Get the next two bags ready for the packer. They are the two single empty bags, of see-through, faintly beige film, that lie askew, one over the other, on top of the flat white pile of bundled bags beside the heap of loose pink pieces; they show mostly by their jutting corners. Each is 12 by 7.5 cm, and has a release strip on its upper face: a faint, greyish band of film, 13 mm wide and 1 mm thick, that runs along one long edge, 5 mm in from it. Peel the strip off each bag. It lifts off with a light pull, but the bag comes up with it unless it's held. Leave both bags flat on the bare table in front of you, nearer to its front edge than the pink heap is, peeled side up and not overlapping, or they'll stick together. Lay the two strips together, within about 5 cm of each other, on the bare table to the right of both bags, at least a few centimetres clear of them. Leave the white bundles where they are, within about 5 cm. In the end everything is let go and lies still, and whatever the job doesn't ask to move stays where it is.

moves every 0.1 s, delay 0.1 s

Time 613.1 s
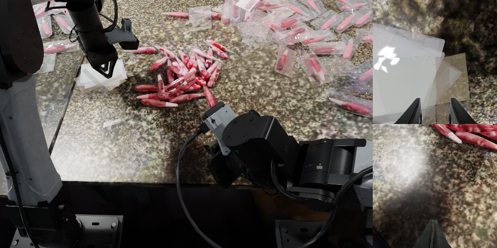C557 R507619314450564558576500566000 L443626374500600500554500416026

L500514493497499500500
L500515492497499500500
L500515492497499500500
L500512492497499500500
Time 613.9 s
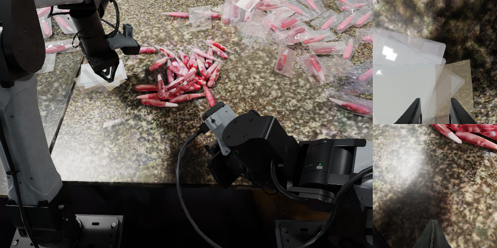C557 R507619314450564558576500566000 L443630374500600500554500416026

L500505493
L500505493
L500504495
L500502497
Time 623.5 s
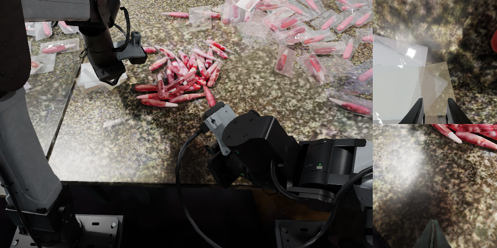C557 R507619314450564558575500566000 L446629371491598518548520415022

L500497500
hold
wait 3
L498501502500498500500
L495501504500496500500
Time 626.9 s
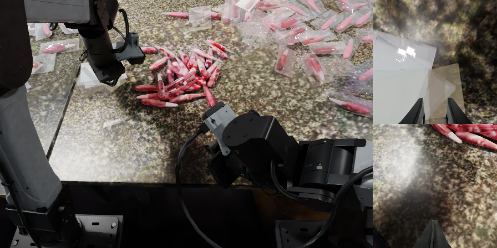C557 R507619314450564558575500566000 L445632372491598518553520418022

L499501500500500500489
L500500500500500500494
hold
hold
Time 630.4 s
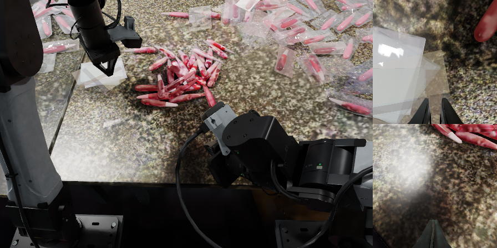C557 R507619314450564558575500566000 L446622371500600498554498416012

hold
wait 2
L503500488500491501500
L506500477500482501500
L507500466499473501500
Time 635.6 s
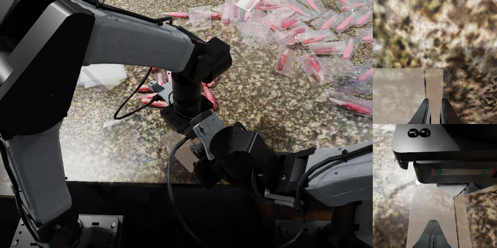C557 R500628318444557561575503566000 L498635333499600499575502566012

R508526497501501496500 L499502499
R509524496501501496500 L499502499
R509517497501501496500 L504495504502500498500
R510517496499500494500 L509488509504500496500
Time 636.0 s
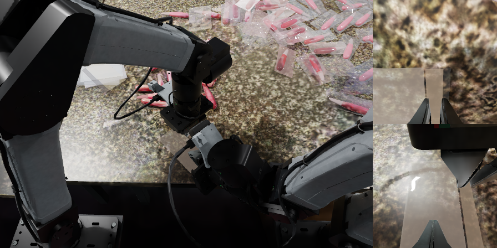C557 R499634318444554563576503565000 L498635333499600499575502566012

R511516495498500493500 L508476509504500496500
R511516495497500493500 L507464510504500496500
R512503495497500493500 L513453516504502495500
R513489495498500494500 L519447521505505495500
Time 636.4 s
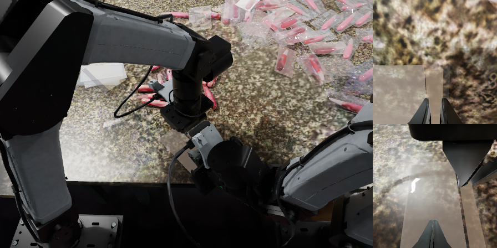C557 R499634318444554563576502565000 L498633333498600498575503566012

R531481500496506496500 L527454526505510495500
R544477507494513499500 L529466525503515497500
R561472514493521502500 L530480519501518499500
R570471518492526505500 L532484515500520499500
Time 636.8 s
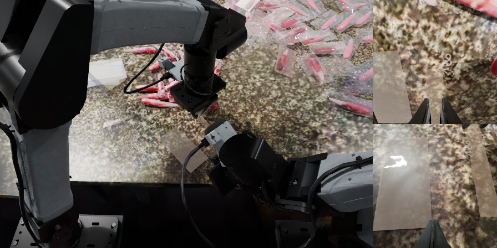C557 R513632316457566562580497559000 L505624338498600498579503561012

R574472519492527506500 L537485511501523498500
R574473519492527506500 L540486508503526496500
R572470519493525505500 L543489503503528495500
R568463522495522505500 L544491499502528496500
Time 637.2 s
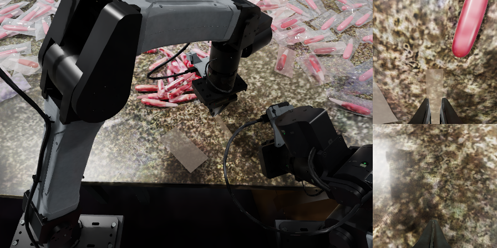C557 R544629321483576563597500525000 L516625340496600496591506542012

R568462523496519503500 L545493497502528496500
R569465523496516501500 L546494496502528495500
R567470521494514500500 L541495497502527495500
R566473520494513499500 L537497498502525495500
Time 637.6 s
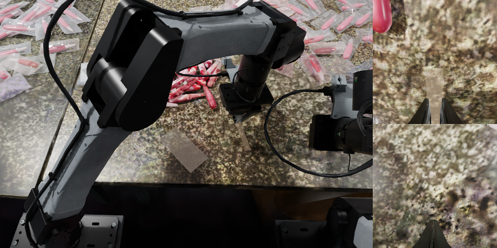C557 R572622326504583555599502489000 L530630337495600496599505516012

R552476518497509498500 L524502501502517496500
R539478516500505497500 L514507503502510496500
R521482512502501497500 L508504506502505496500
R511483510504499498500 L503503505501503497500
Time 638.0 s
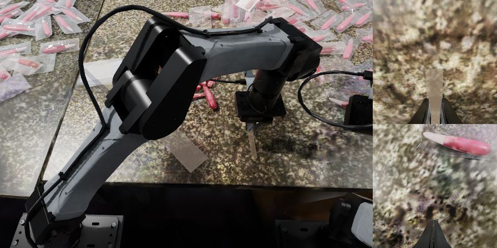C557 R589619329512588546597500475000 L537635335496600497600504501012

R505485508504499498500 L501500504501503498500
R504485508505499499500 L500500504501502498500
R504485509505500499500 L500500503
R504485509505500499500 L499500503
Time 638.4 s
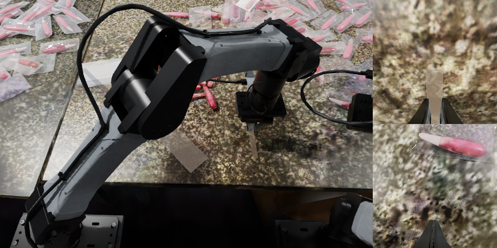C557 R590618330512588545597499476000 L537635336497600498600503500012

R503488507504500499500 L499500503
R502493504 L499500503
R501497502 L499500503
L499500503
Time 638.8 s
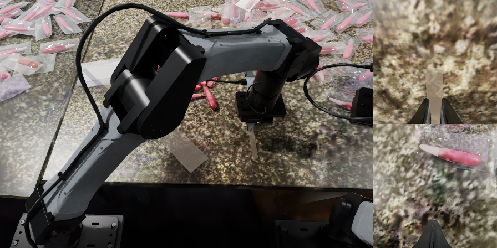C557 R591616331512587548597499476000 L537636336498600498600502500012

L499500503
L499500503
L499500503
L499500503
L499500503
L499500503500502500511
L499500503500502500511
L500500503500502500506
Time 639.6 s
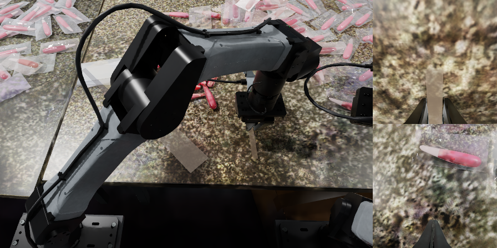C557 R591615332512587548597500476000 L537635336498600499600502500019

L500500503
L500500502
L500500502
L503496504500500498500
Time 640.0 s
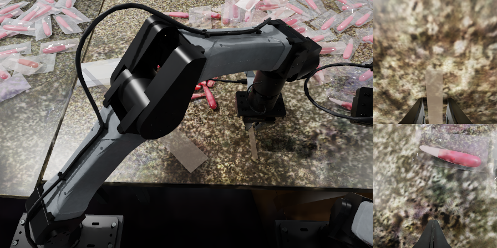C557 R591615332512587548597500476000 L537635336498600499600502498022

L506492505501500497500
L508481505502500496500
L508470505502500496500
L490457512502499496500
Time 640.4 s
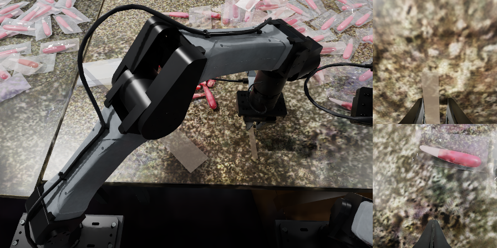C557 R591615332512587548597500476000 L538635336498600499600502497022

L472447519503499495500
R489501498501497500500 L448443529504499495500
R477501497502495500500 L432436535505500494500
R455503493503490501500 L427438536506499493500
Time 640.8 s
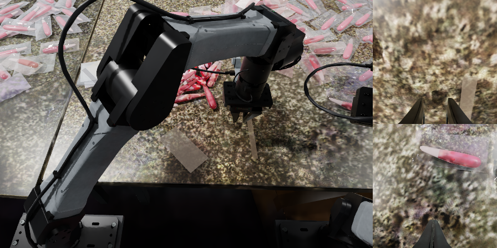C557 R590614332512586549597499477000 L526630341495600496600505498022

R438511486503487502500 L426447532505500494500
R426518480502486503500 L429459526504493496500
R423521477501487503500 L432467522504487496500
R424520478502489503500 L435472521504481496500
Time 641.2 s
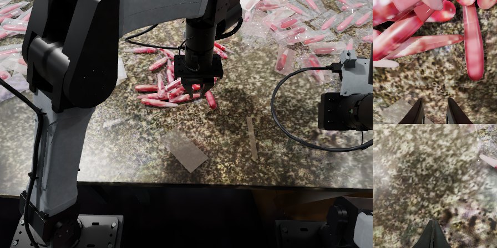C557 R566612331498580560600502502000 L500621351496600494600504506022

R428521479502492502500 L436473522505478495500
R431519481503494501500 L437473525507476495500
R434520483503495500500 L438474525507476495500
R437522484503495499500 L439474526508475495500
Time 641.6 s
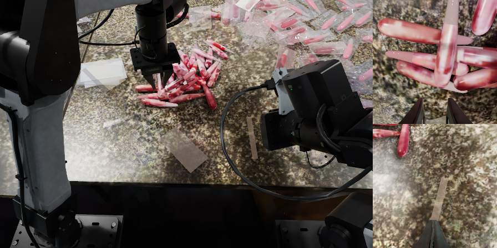C557 R535613325477576561596506528000 L477621359497600493595505530022

R437520485505493498500 L439475525508474496500
R435515487507491498500 L439476525508474496500
R431509489508490499500 L440476526508473496500
R427505491509488500500 L446481526508477497500
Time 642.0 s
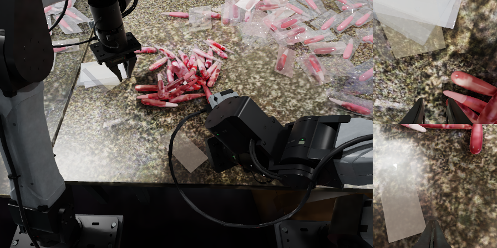C557 R508620319467574559590505544000 L455621366500600493584504554022

R426503491510487501500 L452485528508481497500
R433505491509487499500 L460497525506488498500
R441507490508486497500 L465505523505494498500
R457506492507489497500 L470505520506498499500
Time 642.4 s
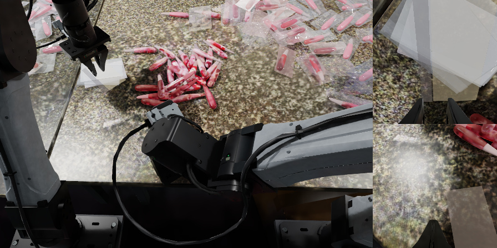C557 R482621316454567558581505558000 L438623372502600495572502569022

R469505494506491497500 L473502519506500499500
R485504495504495497500 L483493515506501499500
R494504496503497497500 L492487512506501499500
R499503496502499497500 L499482512507501499500
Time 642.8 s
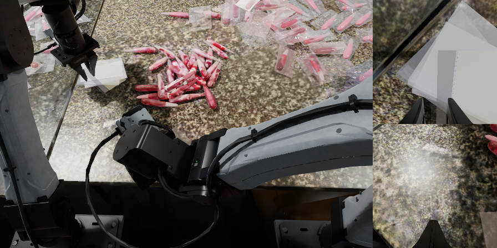C557 R471622315450565557576502565000 L430630375503600494571502570022

R500503497 L500480512507500500500
R501504497 L500480511507499500500
R502505497 L500480511507499500500
R503505498 L500483508506499500500
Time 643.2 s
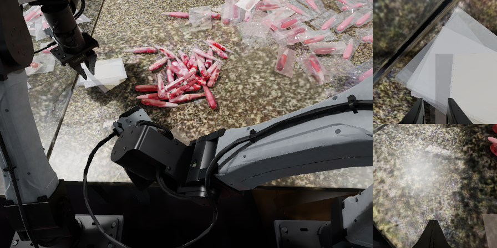C557 R471622314449565557576501565000 L430629376503600496572501570022

R503504500 L500485506505499500500
R503502500 L500487504504499500500
R502502500 L500487504504500500500
R501501500 L500489503503500500500
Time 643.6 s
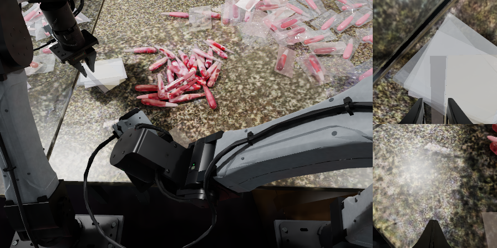C557 R471622314451565558576499565000 L430627377503600498572499570022

L500494501
hold
L500501498
L500502498
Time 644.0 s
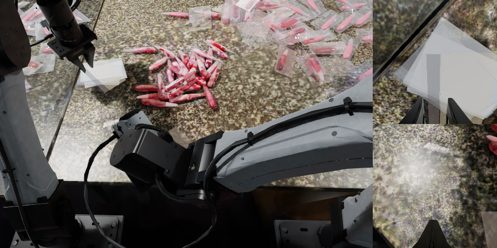C557 R471622314451565558576499565000 L430625378503600501572497570022

L500502498
L500502498
L500502498
L500502499
L500502498
L500502499
L500502499
L500507500
L499511501
L499514501499501500500
L499515499
L499518497497501500500
L499521496497501500500
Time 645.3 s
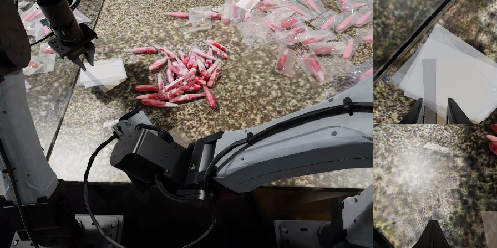C557 R471622314451565558576499565000 L430625379503600504572495570022

L499520495496501500500
L500521494496501499500
L499522495496501500500
L499522494495501500500
